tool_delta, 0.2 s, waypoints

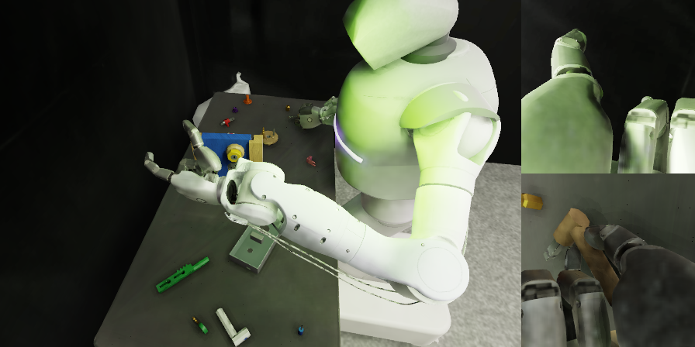R 192 795 1114, -9 48 87, 99 9 5, 13, tips -47 -80 195, -45 -101 195, -29 -73 101, -9 -76 96, 11 -84 87. L -179 403 484, -44 -29 85, -77 60 -19, 91, tips -59 45 197, -60 154 196, -23 80 98, -2 81 92, 15 86 84. Camera 826, 0 72 70, 100 0 0

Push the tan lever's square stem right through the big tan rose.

R512499494500500500487t500500500 L500500500500500500501t500500500m500500500
